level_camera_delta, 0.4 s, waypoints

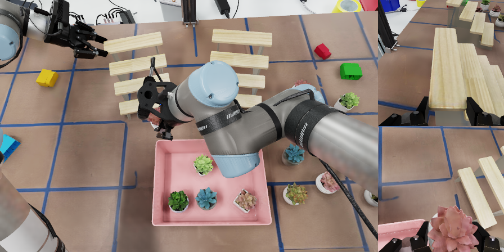R -106 607 294, -44 87 22, 15 -17 97, 59. L -309 625 574, 76 64 14, 19 0 -98, 51. Camera 802, -4 91 41, 100 4 0

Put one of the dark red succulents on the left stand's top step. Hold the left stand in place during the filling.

R471486566499514499460 L500500500500500500460
